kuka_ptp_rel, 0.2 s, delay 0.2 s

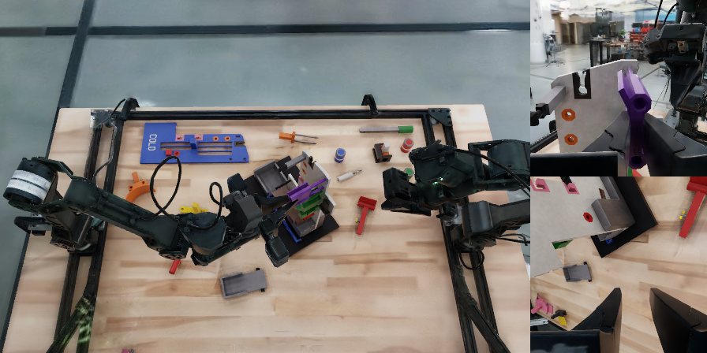R joints -3 49 52 -58 -1 89, 9 -236 219, 2 58 -82, -3 -82 -58, 19. L joints -14 100 56 44 -44 -1, 1 -31 275, 50 -86 0, -86 -50 2, 7. Camera -310 11 1041, 43 1 -90, 0 -100 -1

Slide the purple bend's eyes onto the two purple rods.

R: GRIP(19.6)
L: PTP_REL {A1 0.32, A2 0.37, A3 0.33, A4 0.04, A5 0.32, A6 0.01}
L: GRIP(0.0)
